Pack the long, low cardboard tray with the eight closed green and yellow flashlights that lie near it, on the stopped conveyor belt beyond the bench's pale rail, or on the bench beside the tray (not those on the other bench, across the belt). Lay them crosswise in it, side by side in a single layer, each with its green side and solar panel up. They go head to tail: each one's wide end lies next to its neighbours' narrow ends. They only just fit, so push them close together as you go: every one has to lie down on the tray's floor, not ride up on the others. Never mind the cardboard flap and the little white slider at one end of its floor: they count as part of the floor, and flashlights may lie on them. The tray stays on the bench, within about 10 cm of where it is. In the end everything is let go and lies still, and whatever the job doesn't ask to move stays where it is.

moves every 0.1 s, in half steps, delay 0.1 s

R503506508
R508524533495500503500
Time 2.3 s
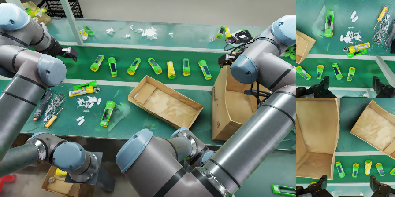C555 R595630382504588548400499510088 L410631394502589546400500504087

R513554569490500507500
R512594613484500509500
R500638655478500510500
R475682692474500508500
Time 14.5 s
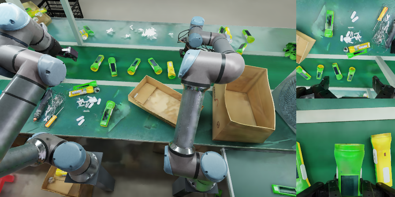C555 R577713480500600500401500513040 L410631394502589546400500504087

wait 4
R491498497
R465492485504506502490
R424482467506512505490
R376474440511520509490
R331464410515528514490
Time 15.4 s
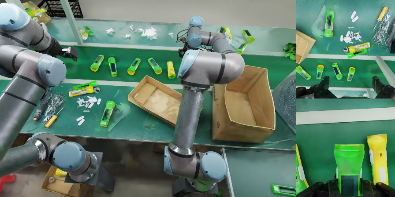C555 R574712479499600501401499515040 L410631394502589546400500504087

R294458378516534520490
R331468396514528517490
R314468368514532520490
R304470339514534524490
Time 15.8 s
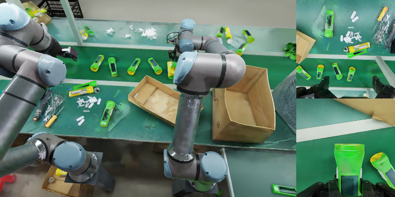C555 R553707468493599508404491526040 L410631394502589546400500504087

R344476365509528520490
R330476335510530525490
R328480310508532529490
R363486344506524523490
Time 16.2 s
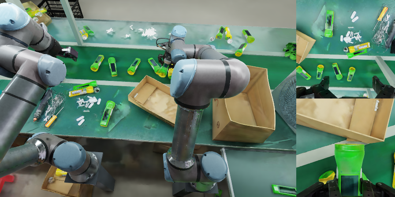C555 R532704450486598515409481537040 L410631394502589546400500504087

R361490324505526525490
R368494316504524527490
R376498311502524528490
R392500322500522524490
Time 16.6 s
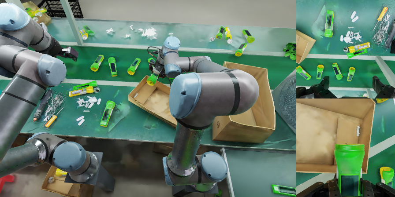C555 R514702430477595519416471546040 L410631394502589546400500504087

R418502357499518520490
R447504403499512513490
R469504441498506508490
R486504469
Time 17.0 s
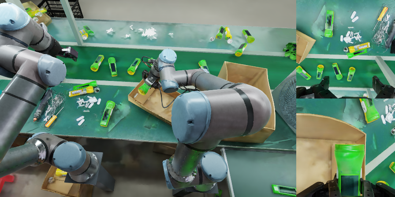C555 R503701412471593522423464553040 L410631394502589546400500504087

R493504483
R497504492
R499504496
R501502497
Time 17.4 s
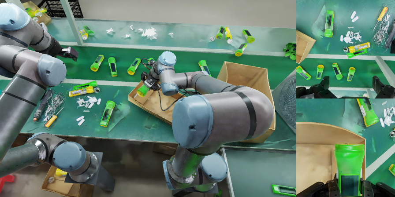C555 R502702409469593522424463553040 L410631394502589546400500504087

hold
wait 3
R497512502
R493522505
R492528506
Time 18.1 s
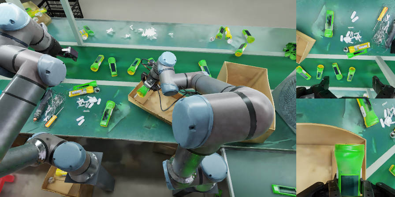C555 R502702409469593521424462553040 L410631394502589546400500504087

R488536508
R487540509
R488538508
R488540508
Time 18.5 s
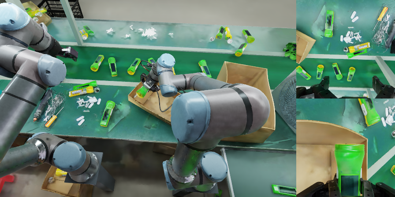C555 R501706410469593522424462553040 L410631394502589546400500504087

R487544506
R487540506
R487542506
R488542508500502500490
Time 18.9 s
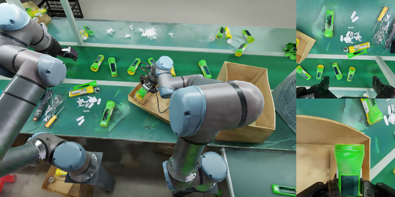C555 R499710411469593522424462553040 L410631394502589546400500504087

R488538508
R490540510
R491540508
R491540508
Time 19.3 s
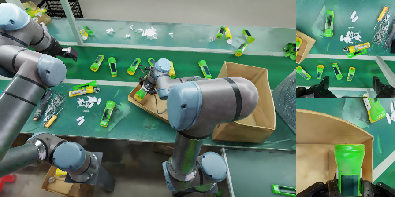C555 R498715412469593522425462554040 L410631394502589546400500504087

R493540507
R493538507
R493534507
R495532506
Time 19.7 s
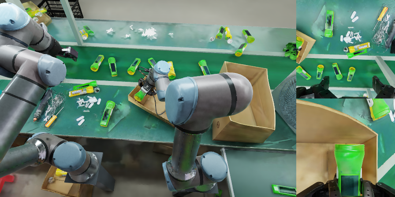C555 R497719413469593522425462554040 L410631394502589546400500504087

R496524505
R496522505
R496520505
R496520505
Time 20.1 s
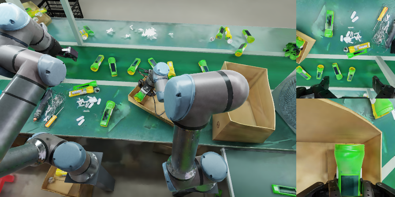C555 R497722414469593522425462554040 L410631394502589546400500504087

R496520505
R496518505
R496518505
R496516505
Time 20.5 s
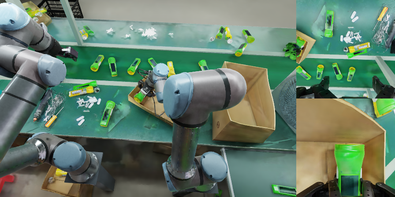C555 R497724414469593522425462554040 L410631394502589546400500504087

R498512504
R498510504
R498510504
R496510505
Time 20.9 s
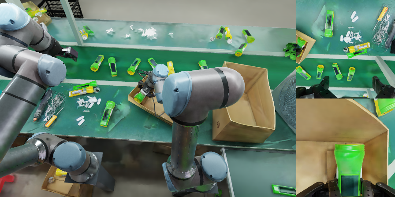C555 R496726414469593522425462554040 L410631394502589546400500504087

R496510505
R496508505
R496508505
R495508503
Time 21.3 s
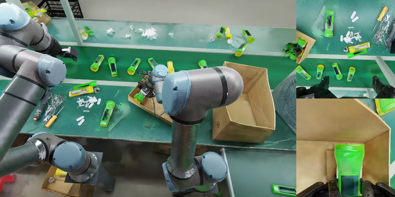C555 R496727415469593522425462554040 L410631394502589546400500504087

R495508503
R495508503
R496508505
R496508505
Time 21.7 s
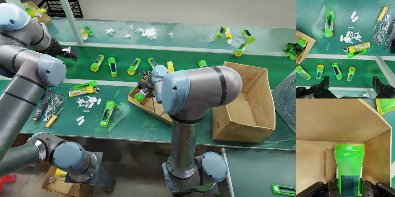C555 R496728415469593522425462554040 L410631394502589546400500504087

R496508505
R498508504
R498506504
R497504502
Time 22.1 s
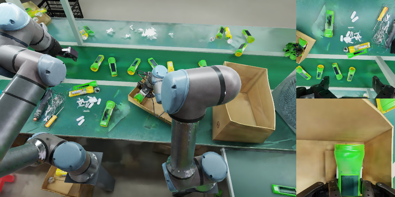C555 R496729415469593522425462554040 L410631394502589546400500504087

hold
hold
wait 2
R501500502500500500514
R503500501500500500507
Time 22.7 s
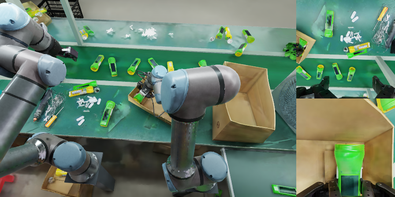C555 R495729416469593522425462554040 L410631394502589546400500504087

R502500499500500500507
R503500498500500500507
R505488497
R508478494
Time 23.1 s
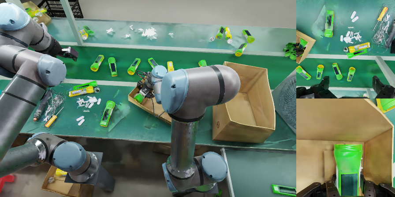C555 R495729416469593522425462554047 L410631394502589546400500504087

R512466492
R513458491
R515454490
R513458491
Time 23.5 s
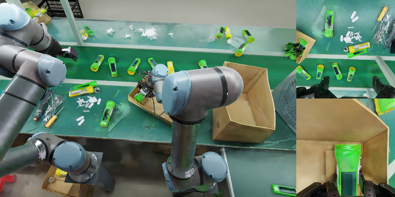C555 R496726415469593522425462554047 L410631394502589546400500504087

R512458489
R512456489
R514454488
R514454488
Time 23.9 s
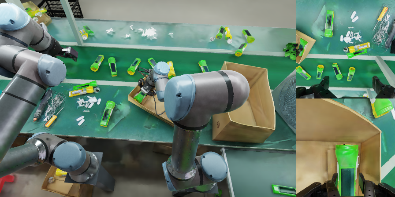C555 R498721414469593522425462554047 L410631394502589546400500504087

R514452488
R514458488
R512456489
R513456491
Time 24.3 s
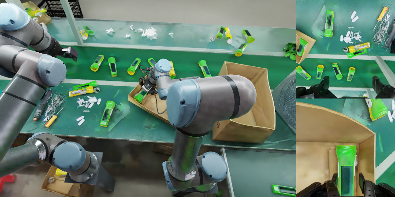C555 R499715413469593522425462554047 L410631394502589546400500504087

R513454491
R513452491
R513450491
R513456491
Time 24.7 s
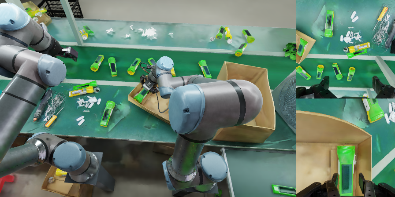C555 R501710412469593522425463554047 L410631394502589546400500504087

R510466493
R507478495
R503486498
R502492499
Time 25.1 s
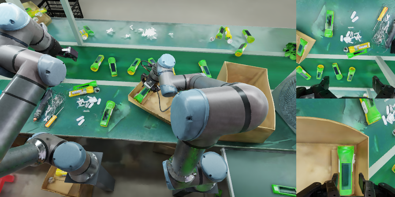C555 R502706411469593522425463554047 L410631394502589546400500504087

R502494499
R501496502
hold
hold
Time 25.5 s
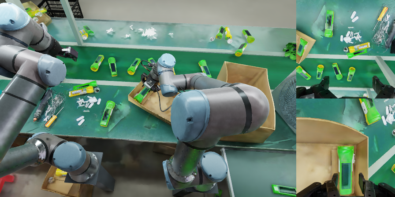C555 R502705411469593522425463554047 L410631394502589546400500504087

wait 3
R503502505
R516502523499496496500
R535502551500492490500
R561504584500486486500
R588506617498482480500
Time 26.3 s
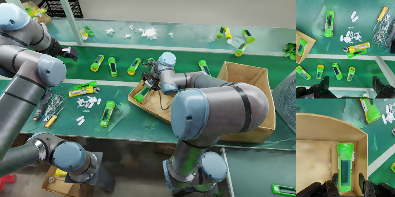C555 R504705414470593522423463553047 L410631394502589546400500504087

R618510647497476475500
R649512667495470472500
R679516682493464468500
R647514642493470476500
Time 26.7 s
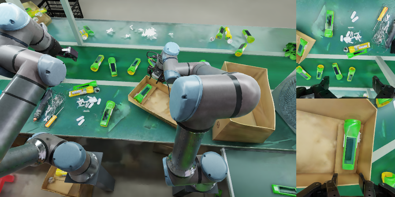C555 R516705430478596519416471545047 L410631394502589546400500504087

R668518644490468475500
R689522644487464475500
R723526650483458473500
R683524617485466479500
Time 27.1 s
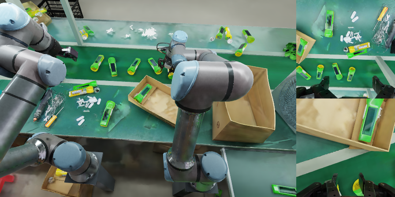C555 R537707448486598513408483534047 L410631394502589546400500504087

R703526610484462480500
R717530600480460482500
R743534595476456483500
R695530572479464488500
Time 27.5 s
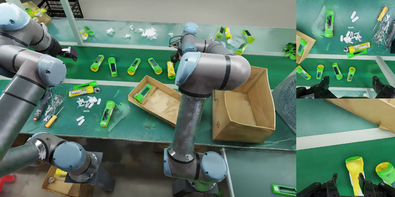C555 R561710463494600504402493519047 L410631394502589546400500504087

R702532560478462489500
R703532547477462492500
R709534538475462493500
R706534528477462494500
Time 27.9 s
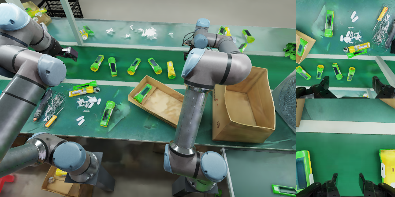C555 R587713471499600495400499503047 L410631394502589546400500504087

R687534517479466498500
R654530508482472498500
R613524502486480500500
R573516500490486500500
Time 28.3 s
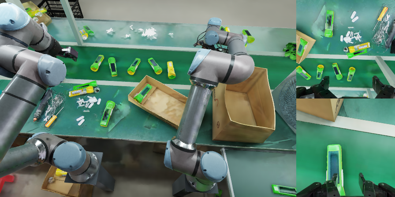C555 R609716474502599486401501489047 L410631394502589546400500504087

R542512498493492500500
R522508500
R509506499
R504506499
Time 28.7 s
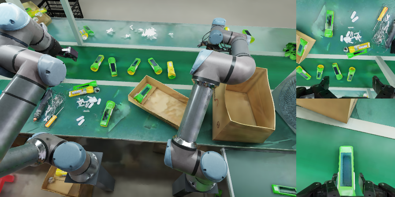C555 R616717474503599483401500485047 L410631394502589546400500504087

R502506499
R502506499
R500504500
hold
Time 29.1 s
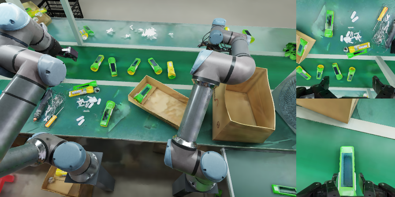C555 R616718474503598483401500484047 L410631394502589546400500504087

hold
hold
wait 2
R499510503500500500516
R501522504500500500516
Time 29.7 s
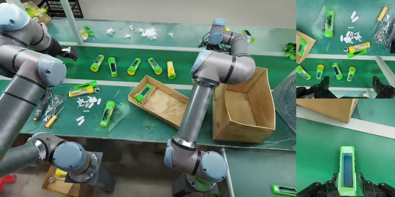C555 R616718474503598482401500484047 L410631394502589546400500504087

R502528506500500500516
R502534506500500500516
R501536504
R499536503
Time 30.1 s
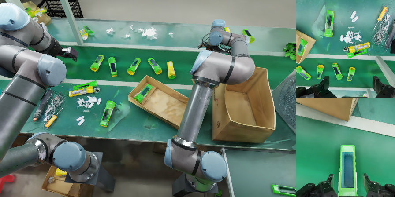C555 R617721475503598482401500485063 L410631394502589546400500504087

R501534502
R500532500
R500528500
R500526500
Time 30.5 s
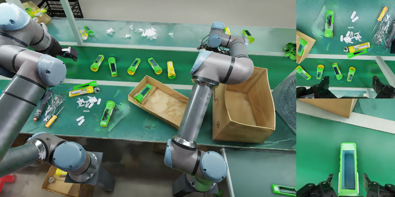C555 R617724475503598483401500485063 L410631394502589546400500504087

R499524498
R499524498
R499522498
R499518498
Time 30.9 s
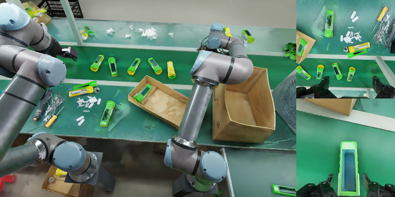C555 R617727475503598483401500485063 L410631394502589546400500504087

R499516498
R499514498
R499514498
R499514498
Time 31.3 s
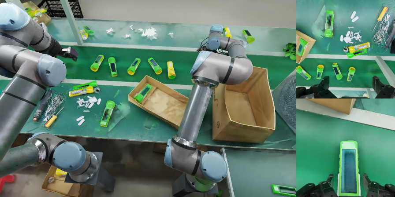C555 R617729475503598483401500485063 L410631394502589546400500504087

R499514498
R500512500
R500512500
R500512500
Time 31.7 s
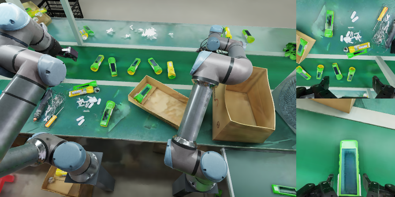C555 R617730475503598483401500485063 L410631394502589546400500504087

R499510498
R499510498
R499510498
R499512498
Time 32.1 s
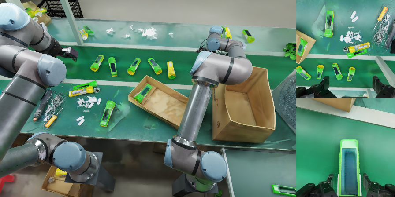C555 R617731475503598483401500485063 L410631394502589546400500504087

R499512498
R499512498
R499508498
R499506498
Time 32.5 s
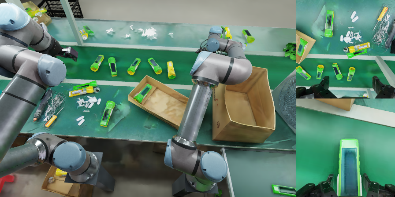C555 R617732475503598483401500485063 L410631394502589546400500504087

R499504498
hold
hold
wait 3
R500500500501500502460
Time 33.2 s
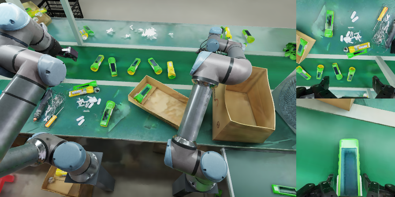C555 R617733475503598482401500485063 L410631394502589546400500504087

R500500500501500502460
R500500500500502500460
hold
R503498501502502499460
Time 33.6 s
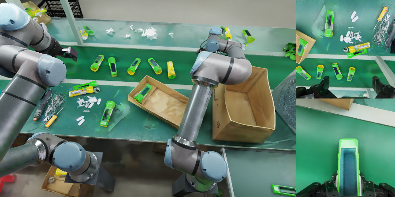C555 R616733475502598482401500485044 L410631394502589546400500504087

R503498501502502499460
R503498501500500500460
R503498501500500500460
hold
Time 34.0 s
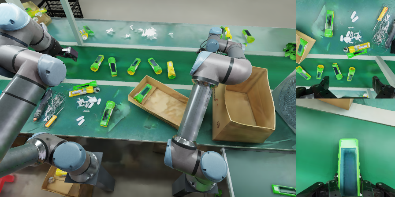C555 R617733475503598483401500485040 L410631394502589546400500504087

hold
hold
hold
R498488501
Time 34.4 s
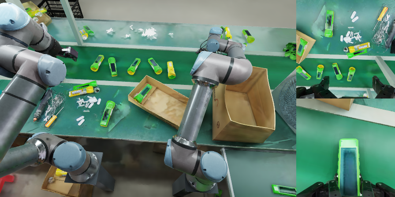C555 R617733475502598483401500485040 L410631394502589546400500504087

R498476501
R498470501
R498460501
R498452501
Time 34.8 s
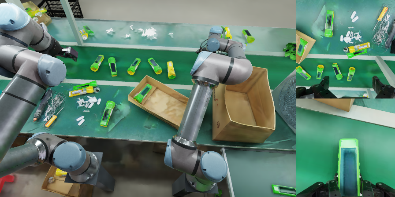C555 R617732475502598482401500485040 L410631394502589546400500504087

R498454501
R497454499
R496452498
R496454498
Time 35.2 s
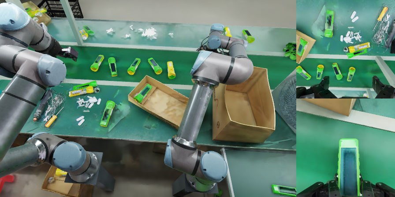C555 R617727475502598482401500485040 L410631394502589546400500504087

R492454496
R489452495
R489456495
R487454495
